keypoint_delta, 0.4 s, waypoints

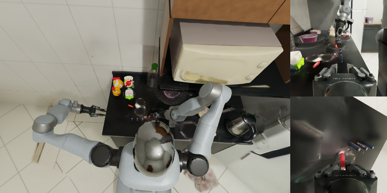R 77 1206 503, -62 73 28, -79 -57 -24, 13. L -275 1139 488, 95 30 -5, -6 0 -100, 28. Camera 1262, 2 87 49, 100 -2 0

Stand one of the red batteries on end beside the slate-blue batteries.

R475496480510501509534531496 L500500500500500496500500505
